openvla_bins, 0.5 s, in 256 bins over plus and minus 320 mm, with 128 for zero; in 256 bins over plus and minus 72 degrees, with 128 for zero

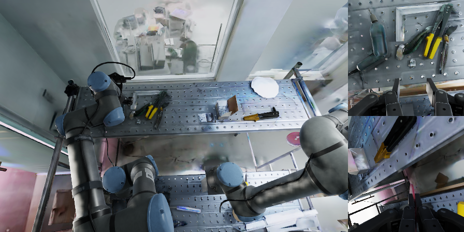R 752 110 1009, -64 5 77, 63 60 48, 4. L -264 -64 911, 2 19 98, 100 4 -2, 42. Camera 1531, 0 -46 -89

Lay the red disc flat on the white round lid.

130 123 131 127 130 129 1 128 128 128 128 128 128 122
